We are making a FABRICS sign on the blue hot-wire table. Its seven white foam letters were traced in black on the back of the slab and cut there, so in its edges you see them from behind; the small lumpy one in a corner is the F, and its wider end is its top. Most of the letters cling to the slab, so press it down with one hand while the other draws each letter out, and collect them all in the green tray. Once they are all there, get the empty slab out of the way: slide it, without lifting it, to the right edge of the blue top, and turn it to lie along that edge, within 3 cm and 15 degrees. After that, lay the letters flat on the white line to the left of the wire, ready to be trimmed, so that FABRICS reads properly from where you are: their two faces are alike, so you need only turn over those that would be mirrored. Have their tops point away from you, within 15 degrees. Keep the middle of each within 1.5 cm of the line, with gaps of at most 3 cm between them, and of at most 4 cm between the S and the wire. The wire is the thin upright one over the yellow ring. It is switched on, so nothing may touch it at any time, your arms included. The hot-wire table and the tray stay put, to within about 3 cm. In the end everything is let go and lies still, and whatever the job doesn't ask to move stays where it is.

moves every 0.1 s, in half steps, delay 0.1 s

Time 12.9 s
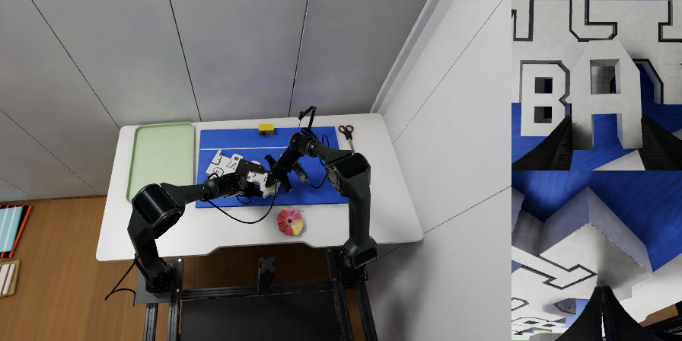C561 R518754373455585474546496411000 L494747370514591540593501464042

R481464523508504504500 L439486544502490498490
R476472527506506502500 L435486548502490496490
R472484528504508502500 L437486550504490496490
R470494528502510502500 L437484554504490494490
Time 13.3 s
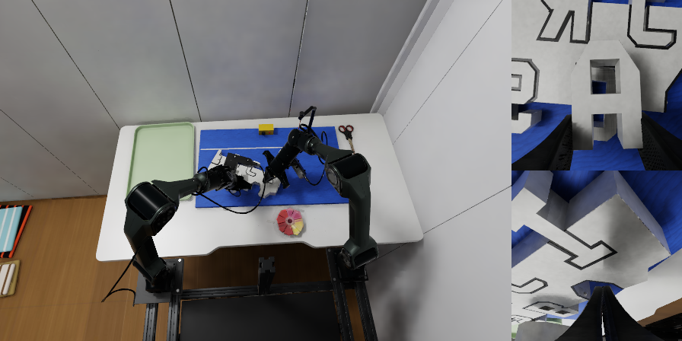C561 R514749378453585478543500410000 L482747377510591539596502471042

R479502519500508500500 L457484542506494494490
R483504515500508500500 L457484542506494494490
R483502515500508500500 L453484547506494494490
R483502517502508500500 L443484555506492494490
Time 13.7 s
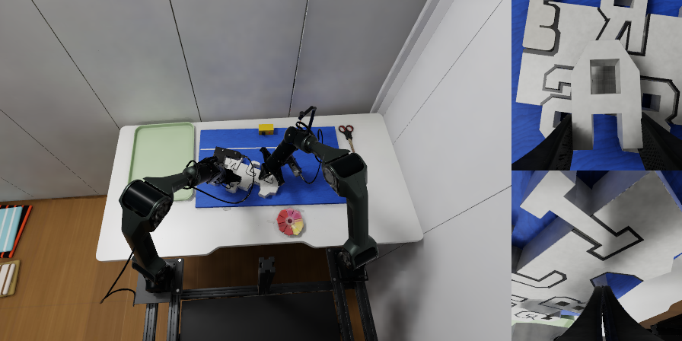C561 R511750380452585479539499408000 L472747383508591539597502476042

R487502515502506500500 L457484548506494494490
R491502512 L457486550506494496490
R495502510 L453490555506492496490
R498500508 L442492561506490496490
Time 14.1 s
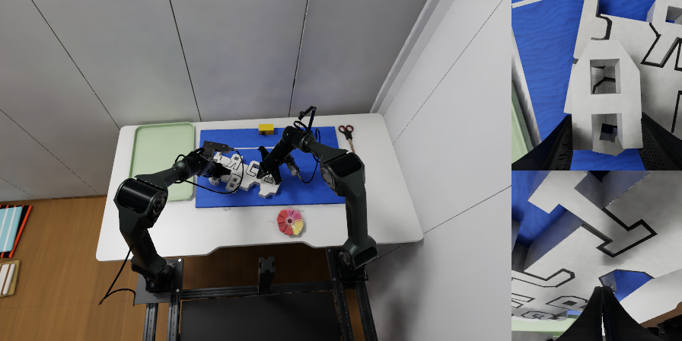C561 R510750381451585479537499407000 L463746389507591540598501481042

R498500508 L455492549506492496490
R498500508 L453492549506494498490
R500500508 L449494555506492498490
R500500506 L438494560506490498490
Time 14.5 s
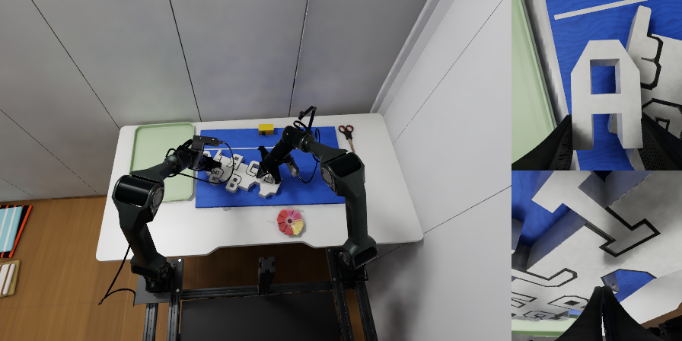C561 R509750381451585480537499407000 L454747396505591541599501486042

L451494549506492498490
L449496547504492498490
L445498549504492498490
L437498556504490498490
